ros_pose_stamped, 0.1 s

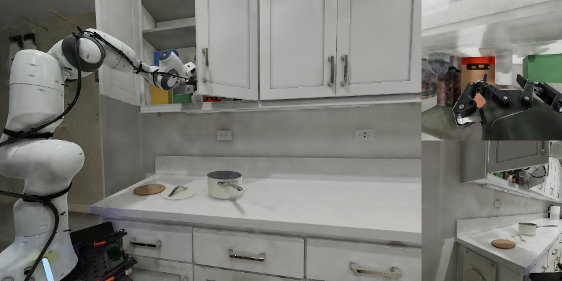R 724 277 600, 82 43 -37, -46 89 0, 80. Camera 94 -683 356, 60 80 -5, 80 -60 -2
pose: {position: {x: 0.7239, y: 0.2772, z: 0.6001}, orientation: {x: -0.198, y: 0.803, z: 0.133, w: 0.546}}
gripper: {position: 0.0802}

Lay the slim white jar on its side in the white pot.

pose: {position: {x: 0.7213, y: 0.2773, z: 0.5973}, orientation: {x: -0.199, y: 0.805, z: 0.134, w: 0.543}}
